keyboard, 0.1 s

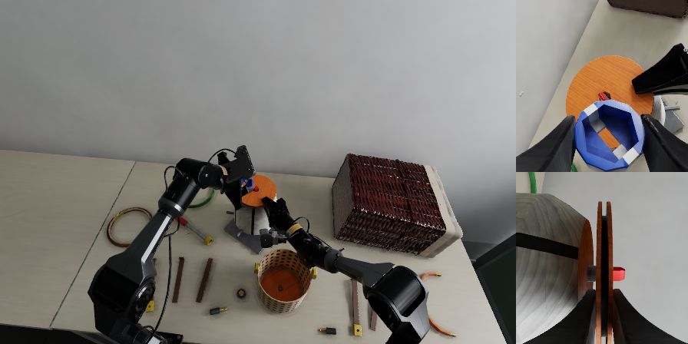R 48 726 506, -56 5 83, -2 -100 4, 10. L -18 614 495, 50 73 48, 35 34 -88, 47. Camera 962, 2 75 66, 100 -3 0

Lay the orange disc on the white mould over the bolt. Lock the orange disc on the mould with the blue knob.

R> f2 w1 x10 L> x45
